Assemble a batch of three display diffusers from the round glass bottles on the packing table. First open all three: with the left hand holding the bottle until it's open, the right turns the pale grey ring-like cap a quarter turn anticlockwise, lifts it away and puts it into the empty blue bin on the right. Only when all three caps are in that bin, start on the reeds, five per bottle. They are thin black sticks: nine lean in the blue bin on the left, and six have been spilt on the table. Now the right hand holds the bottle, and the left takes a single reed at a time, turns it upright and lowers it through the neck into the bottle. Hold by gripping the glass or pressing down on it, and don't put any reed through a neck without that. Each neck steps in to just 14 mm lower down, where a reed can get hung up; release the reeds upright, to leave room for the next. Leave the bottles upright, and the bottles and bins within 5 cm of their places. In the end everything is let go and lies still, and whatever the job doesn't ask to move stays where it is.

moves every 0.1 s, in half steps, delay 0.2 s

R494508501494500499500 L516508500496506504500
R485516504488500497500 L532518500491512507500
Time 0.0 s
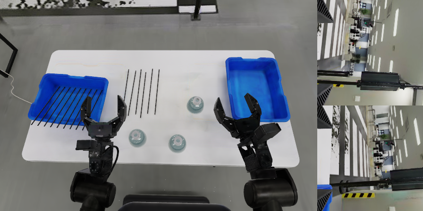C567 R559659330483503598598508517103e571659182 L448649330501476597599491496103e431660185

R469528511475502493488e545496525 L566534499485526512500e426490510
R456540513463502492488e551502546 L591548498478534516500e407486522
R440540513461498490480 L605552498476540519500
R442540518461500490485 L609550496474540519500
R441538520459500489481 L605548498476540519500
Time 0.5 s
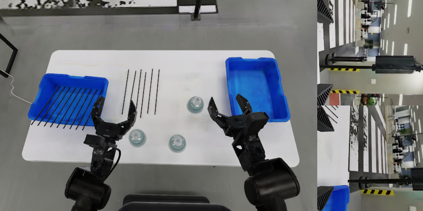C567 R553670332487531594599506512090e575660191 L465660330526494596597500474103e419659189

R441536522459500491487e466522629 L605544498476540517500
R443532524463500492482e453512630 L603548499476540519500
R449534525463500490487 L605546498476540519500
R460522518472500495488 L605546500476540519500
R470510515484500498494 L605546500476540519500
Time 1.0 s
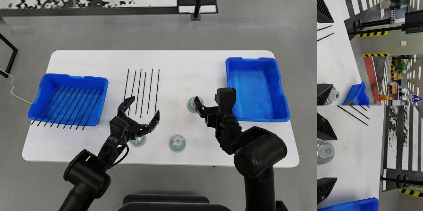C567 R540684335493566575600500509065e567664216 L492675329556523579581505441103e413660205

R491508507492502499500e499494528 L600548501476538519500
R498502504e519496512 L600548501478538518500
R508502503 L576534502485528512500
R504500502 L550524504489518511500
L524514499493510505500
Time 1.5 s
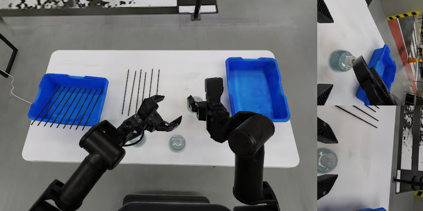C567 R536685336493571570600501509059e561663227 L516687328572547551557502418103e416661228

Re514498502 L510502501
Re514498500
R504502500
hold
hold
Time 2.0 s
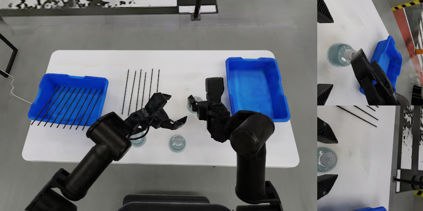C567 R536685337494571570600501509059e563663227 L519688328573550547554500416103e419660235

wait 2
L508510503
L515522508
L532544516
L546562523
L554570524
L551566526
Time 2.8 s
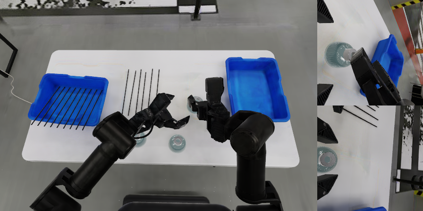C567 R536685337494571570600501509059e563663227 L525696331574549546553500415103e424660237

L547552527
L541540527e534488540
L539530527e528486541
L535528526
L528520517
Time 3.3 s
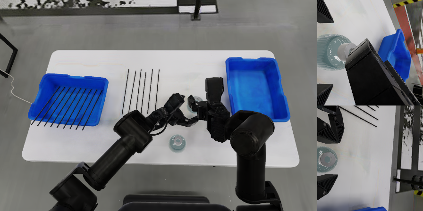C567 R536685337494571570600501509059e563663227 L536708338573550546553500415103e434660244

L517514512
L505506507500498500460e496490520
L504502502500498500460e486488521
L498502502502500502462
L500500500500502502479
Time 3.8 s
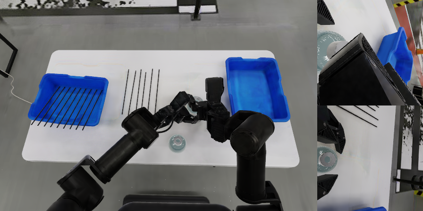C567 R536685337494571570600501509059e563663227 L541711340573550547554500416081e438658249

L500502500500500500481
L500502502500500500481
L500502500500500500481e493494509
Le491494509
hold
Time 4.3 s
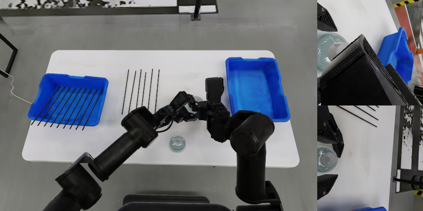C567 R536685337494571570600501509059e563663227 L541711340573550546554499416080e437657251

hold
hold
R500506502
R500514504
R501532508500498500495e543494495
R501544510500498500495e555490494
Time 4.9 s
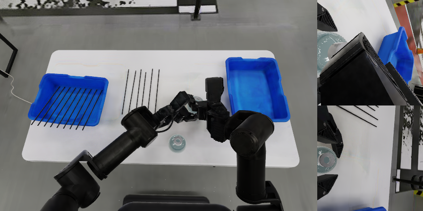C567 R536686337494571571600501508059e565663227 L541711340573550546553500415080e436656252

R505552509498500498494
R497550508
R497538506e530492501
R500526502e532490504
R502512502500500498468
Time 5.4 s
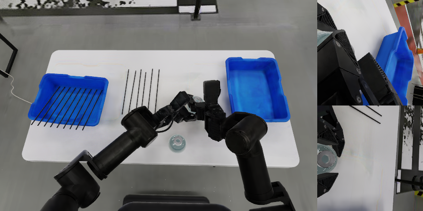C567 R536696340493571571600501509053e572662226 L541711340573550546553500415080e436656252

R500504500500500498468
R500500500500500500476
R500500500500500500488
R500500500500500500488e513494506
R500502500500500500488e517492506
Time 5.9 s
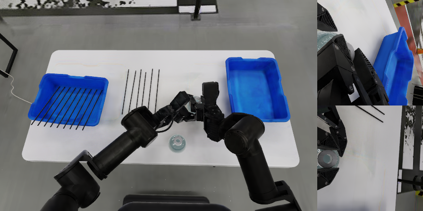C567 R537698340494571571600500509033e577660226 L541711340573550546554500416080e436656252

R500502500500490500490
R498502500500482500490
R498502500500468498490
R496502500500454498490
R498502498498448498490
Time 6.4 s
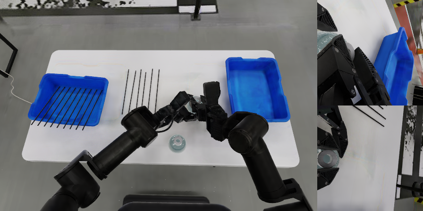C567 R536698340484570570598501521033e585655228 L541711341573550547554500416080e436656252

R498502496498448498490
R498502496500448498490
R498502496500448498490
R500502496500446498490
R500502496500446498490
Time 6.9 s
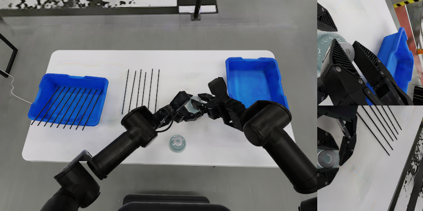C567 R535698340454570554577501564033e602641235 L541711341573550547554500416080e436656252

R500502498500448498490
R500502498500448498490
R500502498500448498490
R500502498498450498490
R500502498498450498490
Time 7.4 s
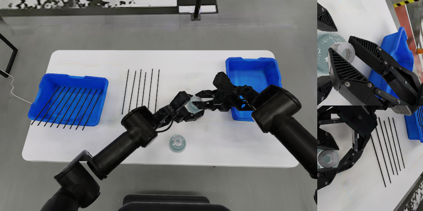C567 R534698338434570527537500593033e604632245 L541711340573550546553500416080e436656252

R500500498500448500490
R500498500500450500490
R502498500498452498490
R502498500498464498490
R502498502500476500490
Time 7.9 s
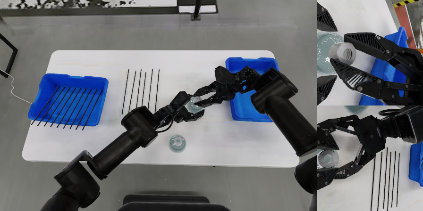C567 R534697337429570494491500600033e594630258 L541711340573550546553500416080e436656252

R500492502500490500490
R500484504
R500468502
R500456502
R500460502
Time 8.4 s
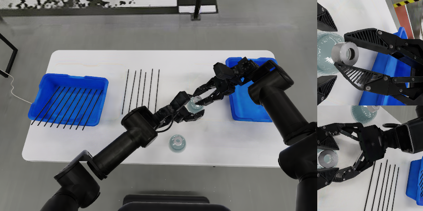C567 R534694337431571486481501598033e588628265 L541711340573550546554500416080e436656252

R498470502
R498484502
R500492502
R500496502
R500496502
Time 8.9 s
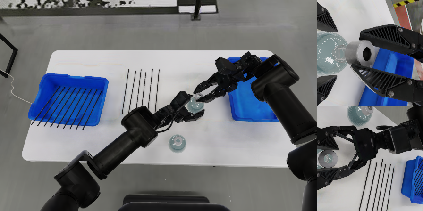C567 R534689337431571486481500598033e591626264 L541711340573550546554500416080e436656252

R500496502
R498496500
R498496500
R498496502
hold
hold
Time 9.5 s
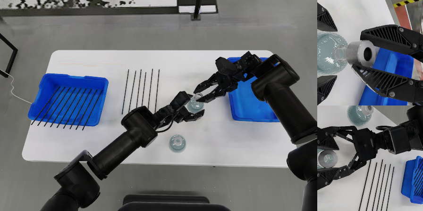C567 R534688337431571486481500598033e591626264 L541711340573550546554500416080e436656252

R498496500
R498496500
hold
hold
hold
hold
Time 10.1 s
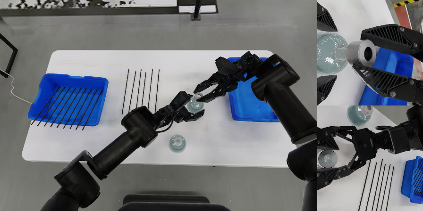C567 R534688337431571486481500598033e591625264 L541711340573550546554500416080e436656252

hold
R506484517 L500498500500500500524
R511468531 L500498500500500500524
R542458555502522498490 L502492502502500500521
R573462564500542496490 L506484505502500498510
R595478551498554496490 L498472498e477492509
R588488538500556498490 L491460493e461490508
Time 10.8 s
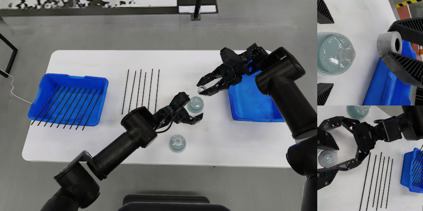C567 R543682346430571496496502600033e593623264 L540713340572552546554500416104e434656251

R590500526498556496490 L472432483
R588500526498558496490 L463410472
R585498528498556496490 L453400467505502494500
R588500526498556496490 L454398463505502494500
R587500530498558496490 L450418446504500496500
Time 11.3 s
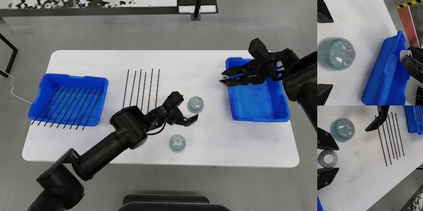C567 R566681356440574531547502588033e606621253 L530700334572552546554500416104e421654249

R587500528498558498490 L447432434504498496500
R583508529498554498490 L451464414502498496500
R583518529498552498490 L454476410502496496500
R567546530498542498490 L456486403
R553568528498532498490 L456484407502496496500
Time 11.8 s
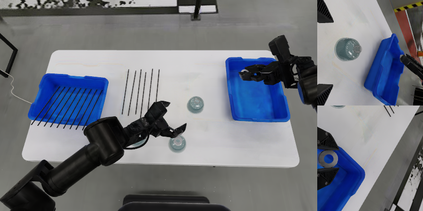C567 R589682364465576555585500553033e609622248 L515690316570552549556500417104e402650236

R530582519498518500490e462538518 L454488406502496496500e439468417
R516582516500506502490e462534518 L456488403500496496500
R507584513 L454488408
R509584509 L456488409500498496500
R503562506 L467490432
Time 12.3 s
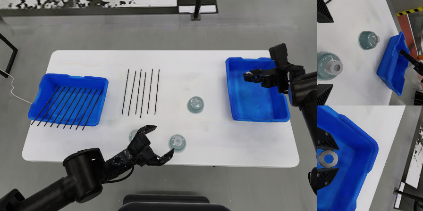C567 R597701369474576559592500540033e602629252 L501690292569551551560501420104e387642218

R502544504 L483490452500498496500
R501518506500500498518 L496486483
R498506502500500498518 L505488494
R498498502500500498515 L506486505
R500498500500500500506 L506486505
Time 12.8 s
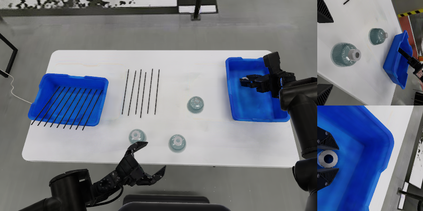C567 R598710370474576559592500540044e596631256 L495690282568551552561500421104e379633211

L506486505
L506486505
L506486505
L506490505
L504494504
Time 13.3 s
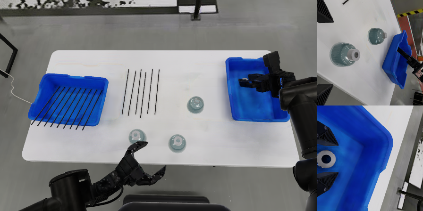C567 R598710370474576559592500540050e597631256 L496689282568550553561500421104e379633211

L502496502
hold
L502496500
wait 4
R498482496 L509508505
R499462490 L517520510
R500422480 L532548520
R499394472 L543566527
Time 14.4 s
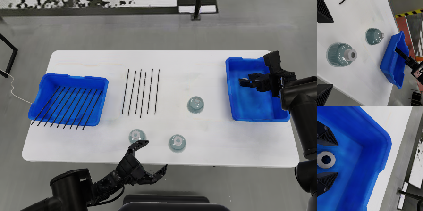C567 R598706369474576559592501540050e600630253 L498690283569549553561500421104e382636211

R482384460 L549570532
R462392445502502498500 L551568532
R428436424502504500500 L545554531
R405470413504504500500 L541544529
R392502399502504500500 L537534528
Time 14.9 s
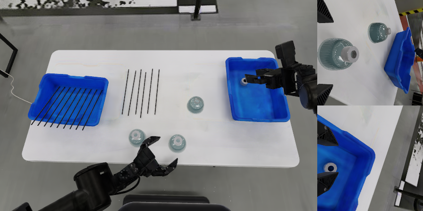C567 R591681358476576561593500537050e609629240 L510704291569549553561500421104e394650213

R390506403502506502500 L536530524
R388510403502506502500e448586440 L526522517
R390508405504506502500 L517516512
R390506405504508502505 L508510505500500502460
R390508405504508502505 L504506500500500502460
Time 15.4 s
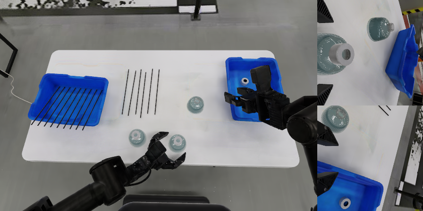C567 R564682334480574564595499531050e602645225 L517710297569549553561500421104e403656217

R386506405504506504505e430552438 L502506498498500500462
R388506405502506504500e445536434 L502504498500502500479
R388512403500506502500 L500504498500502500481
R382512400502504502500 L500504498500500500481
R382510400502504504500e458512427 L500504498498500500481
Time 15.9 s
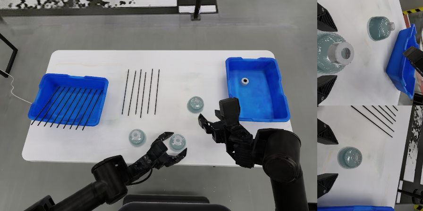C567 R538683311485572568597499523056e584659210 L517711297569549553561500421080e404656217

R382508400500504504500e473502435 L500504498
R408510421500502502500 L500504498
R432506444 L500506498
R467502470 L500506498
R485500488e506498501 L500504498
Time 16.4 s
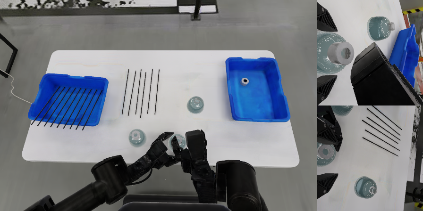C567 R515685293487571570598500518056e575662197 L517710297569549553561500421080e404656217

Re511498505 L500504498
L500506498
L500506498
L500504498
L500504498
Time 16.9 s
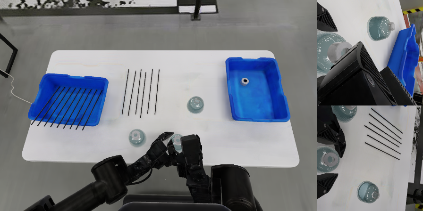C567 R513685291487571569598500519056e576661196 L517710297569549553561500421080e404656217

L500506498
L500506498
L500504498
L500504498
L500506498
L500506498
R500504502 L500504498
R500510504 L498504498
R499520508 L498506498
R499530510 L500504498
R499536512 L500504498
R497538512 L500504498
R497536512500500500495 L498506498
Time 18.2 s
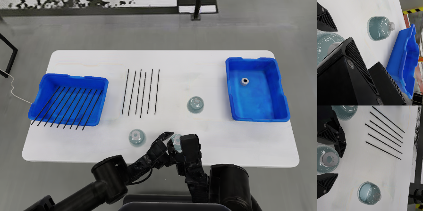C567 R513690293487571570598500518056e578661196 L517710297569549553561500421080e404656217

R499534512500500500495 L498506498
R499526508500500500495 L500504498
R499516506 L500504498
R498508502500500500469 L498504498
R500502502500500500470 L498504498
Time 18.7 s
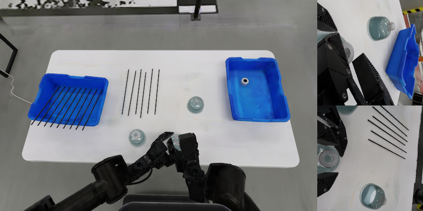C567 R513697296487570570598500518051e579660197 L517710297569549553561500421080e404656217

R498500500500500500477 L500504498
R500500500500500500488 L500504498
R500500500500500500488 L498504498
R500502500500500500488 L498504498
R498502500500490500490 L500504498
R498502500500482500490 L500504498
R498500500498466500490 L500504498
